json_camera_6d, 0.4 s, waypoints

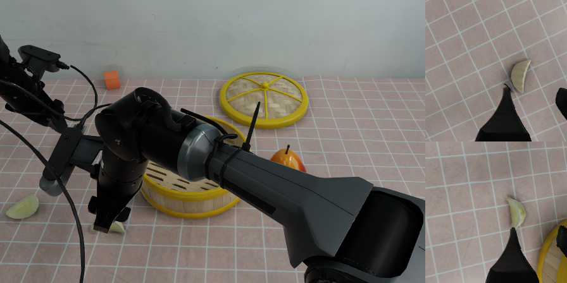R -153 91 555, -32 52 79, 18 -79 59, 48. L -319 -41 700, 12 48 87, 88 35 -32, 54. Camera 532, -1 -74 -68
{"right": {"position": [-0.153, 0.091, 0.555], "rotation": [-0.931, -0.329, -0.158, 0.180, -0.790, 0.587], "gripper": 0.048}, "left": {"position": [-0.319, -0.041, 0.700], "rotation": [0.453, -0.806, 0.380, 0.883, 0.347, -0.317], "gripper": 0.054}}

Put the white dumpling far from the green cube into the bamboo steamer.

{"right": {"position": [-0.180, 0.139, 0.605], "rotation": [-0.923, -0.342, -0.174, 0.159, -0.752, 0.639], "gripper": 0.047}, "left": {"position": [-0.315, -0.004, 0.765], "rotation": [0.494, -0.749, 0.440, 0.865, 0.372, -0.337], "gripper": 0.054}}
